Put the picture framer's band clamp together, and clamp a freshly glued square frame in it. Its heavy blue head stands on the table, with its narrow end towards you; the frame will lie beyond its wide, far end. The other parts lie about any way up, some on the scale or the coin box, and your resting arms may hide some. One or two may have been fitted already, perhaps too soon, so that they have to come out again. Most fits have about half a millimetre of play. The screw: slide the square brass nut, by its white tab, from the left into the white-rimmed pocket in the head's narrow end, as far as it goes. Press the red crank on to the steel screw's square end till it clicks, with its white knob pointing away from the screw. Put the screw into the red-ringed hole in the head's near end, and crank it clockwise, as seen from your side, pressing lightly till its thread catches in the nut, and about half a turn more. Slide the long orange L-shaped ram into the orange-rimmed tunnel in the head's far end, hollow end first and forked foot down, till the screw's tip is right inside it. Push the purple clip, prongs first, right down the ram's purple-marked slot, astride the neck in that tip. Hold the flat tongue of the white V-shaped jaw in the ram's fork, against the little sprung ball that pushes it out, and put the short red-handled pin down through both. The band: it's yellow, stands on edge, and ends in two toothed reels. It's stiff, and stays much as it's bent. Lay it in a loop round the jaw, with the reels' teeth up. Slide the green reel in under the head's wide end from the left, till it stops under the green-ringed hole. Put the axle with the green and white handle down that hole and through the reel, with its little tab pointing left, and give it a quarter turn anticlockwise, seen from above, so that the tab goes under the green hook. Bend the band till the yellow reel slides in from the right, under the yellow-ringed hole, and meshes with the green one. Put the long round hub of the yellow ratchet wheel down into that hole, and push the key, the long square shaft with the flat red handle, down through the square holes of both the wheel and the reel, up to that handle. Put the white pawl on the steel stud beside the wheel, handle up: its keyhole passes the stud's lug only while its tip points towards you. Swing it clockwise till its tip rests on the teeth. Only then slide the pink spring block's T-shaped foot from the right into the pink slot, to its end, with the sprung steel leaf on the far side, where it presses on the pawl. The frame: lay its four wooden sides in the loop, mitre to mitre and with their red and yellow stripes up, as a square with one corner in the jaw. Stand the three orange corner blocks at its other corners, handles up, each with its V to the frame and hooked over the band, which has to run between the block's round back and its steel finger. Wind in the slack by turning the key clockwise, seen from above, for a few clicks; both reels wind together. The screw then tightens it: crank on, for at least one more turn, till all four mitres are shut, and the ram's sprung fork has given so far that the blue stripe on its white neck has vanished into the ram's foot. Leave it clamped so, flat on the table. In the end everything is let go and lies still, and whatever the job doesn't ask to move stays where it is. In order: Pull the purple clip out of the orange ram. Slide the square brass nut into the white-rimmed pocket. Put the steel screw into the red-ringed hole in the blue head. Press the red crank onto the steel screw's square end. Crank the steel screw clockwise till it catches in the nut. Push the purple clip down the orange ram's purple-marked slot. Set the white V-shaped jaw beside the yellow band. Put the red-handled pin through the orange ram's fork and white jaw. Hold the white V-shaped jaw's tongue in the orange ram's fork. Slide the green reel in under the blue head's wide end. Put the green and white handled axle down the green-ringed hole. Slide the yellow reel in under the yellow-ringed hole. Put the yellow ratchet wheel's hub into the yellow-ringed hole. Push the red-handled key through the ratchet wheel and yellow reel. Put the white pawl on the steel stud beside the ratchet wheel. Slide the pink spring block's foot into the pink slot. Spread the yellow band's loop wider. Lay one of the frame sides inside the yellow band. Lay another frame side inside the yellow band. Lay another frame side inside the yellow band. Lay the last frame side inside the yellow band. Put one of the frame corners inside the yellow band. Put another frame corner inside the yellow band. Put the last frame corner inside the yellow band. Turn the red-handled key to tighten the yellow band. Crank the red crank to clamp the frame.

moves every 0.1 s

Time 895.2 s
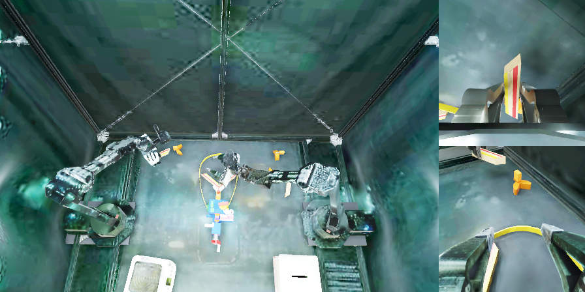C564 R499786369416534543546499589051 L437790381529594515454500589017

R543503494499503500500 L521481501501514499490
R544504493499503500500 L522482501501514499490
R542505492499503500500 L522485501500514499490
R542507491499504500500 L524487501500514499490
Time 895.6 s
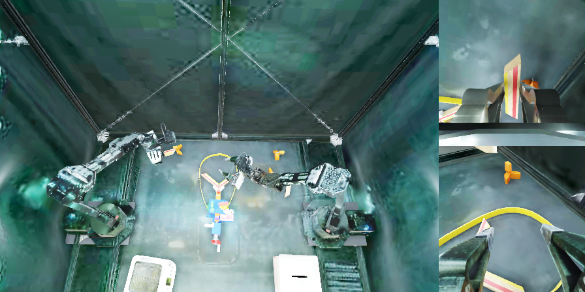C564 R511786367417533546548499588051 L443786380531594510468500595017

R543509489499504499500 L526488501500515499490
R541510489499503499500 L526488501500514499490
R543512489499503499500 L528488501500514499490
R544513488499503499500 L530489500501515499490
